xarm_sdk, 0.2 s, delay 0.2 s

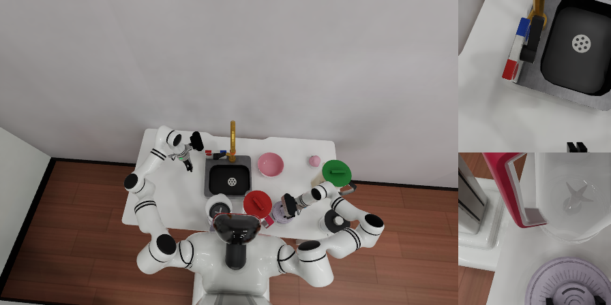R 238 -257 81, -5 25 -97, 98 21 0, 50. L 413 235 213, 3 -8 -100, -94 -34 0, 4. Camera -23 16 1345, 42 2 -91, 5 -100 0
right.set_servo_cartesian([237.7, -256.7, 80.7, 180.0, -14.9, 102.1])
right.set_gripper_position(682)
left.set_servo_cartesian([413.5, 235.3, 213.2, -179.9, -4.7, -70.1])
left.set_gripper_position(53)

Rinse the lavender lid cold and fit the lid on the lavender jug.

right.set_servo_cartesian([273.4, -247.6, 123.4, 177.6, -15.0, 99.2])
right.set_gripper_position(130)
left.set_servo_cartesian([413.6, 235.3, 213.3, -179.8, -4.7, -70.2])
left.set_gripper_position(61)
